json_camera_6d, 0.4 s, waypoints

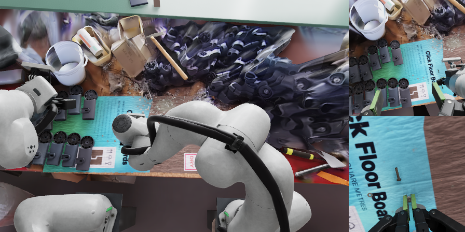R -173 144 1147, 1 35 94, 100 1 -2, 8. L -380 -47 811, 3 -12 99, 100 5 -2, 87. Camera 1141, -1 -35 -94
{"right": {"position": [-0.173, 0.144, 1.147], "rotation": [0.014, -0.937, 0.348, 1.000, 0.008, -0.017], "gripper": 0.008}, "left": {"position": [-0.380, -0.047, 0.811], "rotation": [0.049, -0.991, -0.123, 0.998, 0.051, -0.020], "gripper": 0.087}}

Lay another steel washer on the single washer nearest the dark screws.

{"right": {"position": [-0.173, 0.144, 1.147], "rotation": [0.016, -0.937, 0.350, 1.000, 0.011, -0.017], "gripper": 0.003}, "left": {"position": [-0.380, -0.047, 0.811], "rotation": [0.049, -0.991, -0.123, 0.998, 0.051, -0.020], "gripper": 0.087}}
